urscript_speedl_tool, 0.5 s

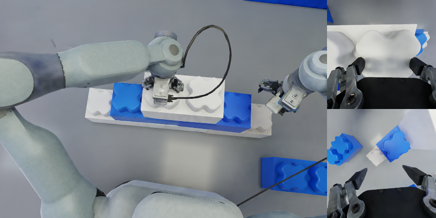R 382 864 216, 0 100 0, -76 0 64, 101. L -2 867 253, 0 100 -1, -100 0 9, 92. Camera 1336, 0 98 21, 100 0 0

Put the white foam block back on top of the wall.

speedl(in_tool([0.000, 0.000, 0.000, 0.00, 0.00, 0.00]), a=5) # right
rq_move(0) # right
speedl(in_tool([-0.001, 0.000, 0.000, 0.00, 0.00, 0.00]), a=5) # left
rq_move(0) # left
